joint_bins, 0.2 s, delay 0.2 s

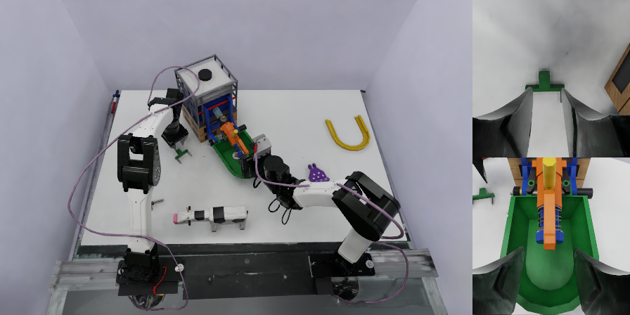R joints 45 99 40 44 15 5, 355 -13 117, 85 47 -24, 49 -87 0, 59. L joints -9 130 108 -57 -12 -48, 459 254 47, 22 17 -96, 65 -76 1, 33. Camera -169 60 981, 52 -3 -86, -3 -100 2

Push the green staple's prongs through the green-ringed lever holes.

128 128 128 128 128 128 163 128 128 128 129 128 128 93
